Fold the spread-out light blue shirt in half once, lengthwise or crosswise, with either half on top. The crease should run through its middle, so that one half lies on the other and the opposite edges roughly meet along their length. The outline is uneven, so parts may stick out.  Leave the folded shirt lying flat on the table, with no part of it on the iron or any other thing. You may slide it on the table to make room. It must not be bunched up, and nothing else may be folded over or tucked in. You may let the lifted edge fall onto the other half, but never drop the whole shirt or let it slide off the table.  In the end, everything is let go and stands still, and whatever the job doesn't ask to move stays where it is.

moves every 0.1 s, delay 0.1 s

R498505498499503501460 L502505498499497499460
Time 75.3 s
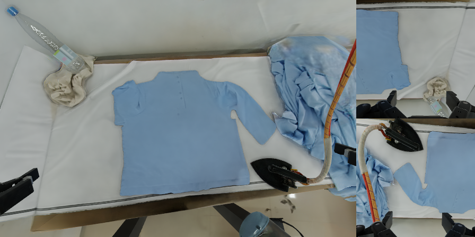C573 R612592263494588548401499489088 L417593247495588547400498492087

R496511496499505501460 L505511497499495499460
R495516494498508502460 L507516495498493498460
R494519493498509502490 L509520494498491498490
R493521492497510502460 L509521493498490497464
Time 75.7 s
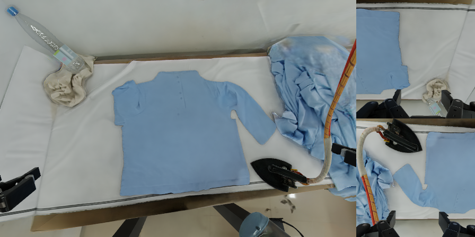C573 R611594262495588547400497494064 L418595247494589546401499488060

R493521492497510502474 L509521493498490497479
R493521492497510502489 L509521493498490497491
R493522492497510502491 L509522493498490497491
R493522492497510502500 L510522493497490497500
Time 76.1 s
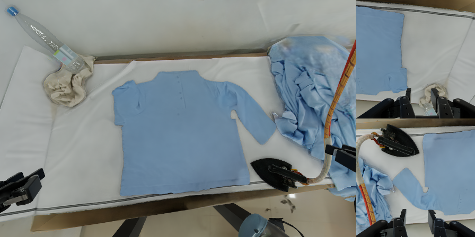C573 R610599260497589545400496502038 L420600245492589544402502480038

R492522492497510502500 L510523493497490497500
R492522492497510502500 L510523493497490497500
R492521492497510502500 L509522493498490498500
R493522492497510502500 L509522493498490498500
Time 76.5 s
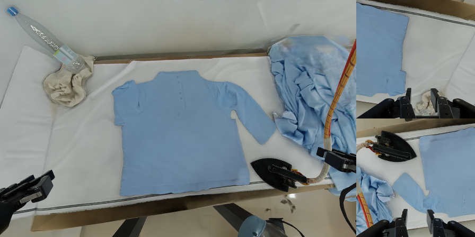C573 R608605258499590543401494511038 L422606244491591541404504472038

R493522492497511502500 L509522493498490498500
R493522491497511502500 L510522493498489497500
R492522491497511502500 L510522492497489497500
R492522491497511503500 L510522492497489497500
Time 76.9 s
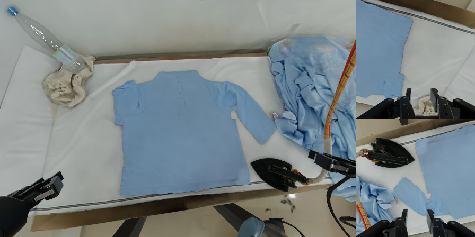C573 R606610256501591540402493520038 L424611242489591539407505463038

R493521492498510502500 L509522493497490497500
R493522492498510502500 L509522493498490497500
R493522492498510502500 L509522493498490497500
R493522492497510502500 L510522493498490497500
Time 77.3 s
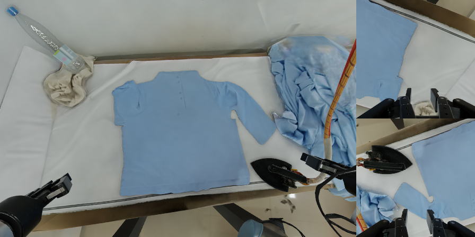C573 R605614255503592539404491527038 L426615240489592537410506456038

R492522491497510503500 L510522493498490497500
R492522491497511503500 L510522492497490497500
R492521492497510502500 L509522493497490498500
R493522492497510502500 L509522493497490498500
